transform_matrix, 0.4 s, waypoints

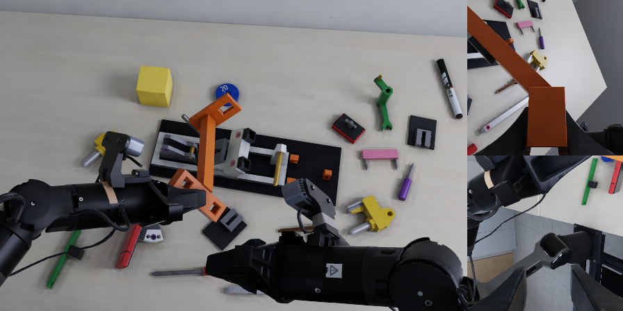R 119 6 358, 6 86 -51, 2 -51 -86, 34. L 230 69 272, 33 -80 -50, -37 -60 71, 18. Camera -1 -14 951, 40 4 -91, 10 -99 0
right matrix: 0.998 0.019 0.056 0.119 -0.039 -0.507 0.861 0.006 0.045 -0.862 -0.505 0.358; gripper: 0.034
left matrix: 0.868 -0.366 0.335 0.230 0.056 -0.598 -0.799 0.069 0.493 0.713 -0.499 0.272; gripper: 0.018

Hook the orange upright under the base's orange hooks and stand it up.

right matrix: 0.986 -0.039 0.163 0.151 -0.165 -0.395 0.904 0.012 0.029 -0.918 -0.396 0.405; gripper: 0.035
left matrix: 0.869 -0.365 0.334 0.230 0.056 -0.598 -0.799 0.069 0.492 0.713 -0.499 0.272; gripper: 0.000
